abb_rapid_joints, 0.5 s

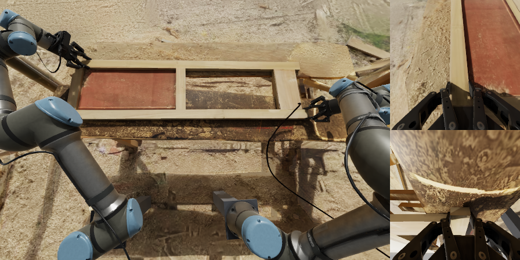R joints -128 -134 -78 -78 116 50, 493 -720 21, 3 50 -86, -100 4 -1, 50. L joints -63 -158 -28 -98 65 122, 842 460 30, -2 -49 -87, -100 5 0, 50. Camera 233 -70 834, 24 -5 -97, -6 -100 3
T_ROB_R: MoveAbsJ [-128.3,-133.6,-77.7,-77.6,116.0,49.6], vmax, fine, tool0;
T_ROB_R: g_MoveTo 50.3;
T_ROB_L: MoveAbsJ [-62.6,-158.4,-28.2,-97.7,65.4,122.5], vmax, fine, tool0;
T_ROB_L: g_MoveTo 50.2;

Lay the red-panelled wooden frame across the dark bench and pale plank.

T_ROB_R: MoveAbsJ [-128.2,-133.7,-77.5,-77.8,116.0,49.7], vmax, fine, tool0;
T_ROB_R: g_MoveTo 10.6;
T_ROB_L: MoveAbsJ [-62.6,-158.4,-28.5,-97.5,65.4,122.5], vmax, fine, tool0;
T_ROB_L: g_MoveTo 10.2;
